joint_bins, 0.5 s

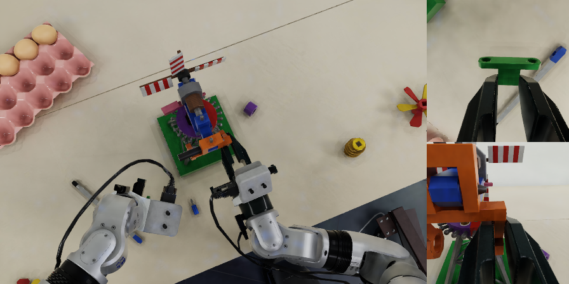R joints -29 -23 50 -19 25 7 -60, 327 -36 134, 100 6 4, 6 -100 0, 8. L joints -75 67 -74 -16 5 20 -62, 284 144 61, 15 -9 -99, -84 52 -17, 17. Camera 141 53 829, 26 -9 -96, -33 -94 0

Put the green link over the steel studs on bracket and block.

128 128 128 128 128 128 128 0 133 150 130 93 167 122 170 0
